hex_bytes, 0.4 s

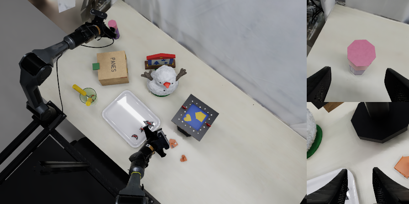R 38 1182 138, 43 69 58, 51 35 -79, 31. L -232 1127 665, 26 77 59, 91 0 -41, 70. Camera 1273, 0 97 24, 100 0 0

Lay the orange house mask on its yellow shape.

83C95D8716298AD774B258008008008008008004BD
